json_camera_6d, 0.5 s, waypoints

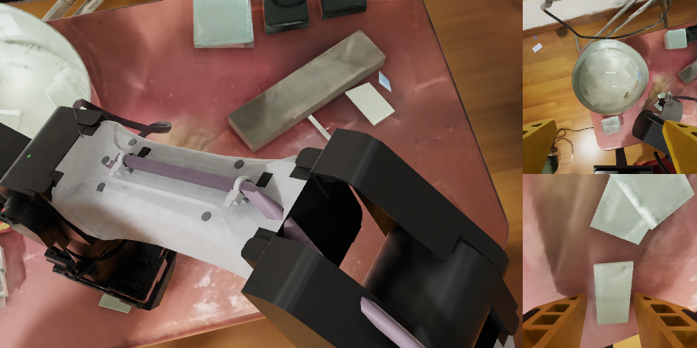R -133 98 709, 0 41 91, 93 33 -15, 40. L -274 -92 469, -1 -7 100, 100 1 1, 94. Camera 701, 1 -40 -91
{"right": {"position": [-0.133, 0.098, 0.709], "rotation": [0.367, -0.846, 0.387, 0.930, 0.335, -0.150], "gripper": 0.040}, "left": {"position": [-0.274, -0.092, 0.469], "rotation": [0.006, -0.997, -0.073, 1.000, 0.005, 0.006], "gripper": 0.094}}

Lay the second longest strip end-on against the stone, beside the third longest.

{"right": {"position": [-0.131, 0.097, 0.711], "rotation": [0.375, -0.846, 0.379, 0.927, 0.339, -0.159], "gripper": 0.020}, "left": {"position": [-0.274, -0.092, 0.469], "rotation": [0.006, -0.997, -0.074, 1.000, 0.005, 0.006], "gripper": 0.094}}
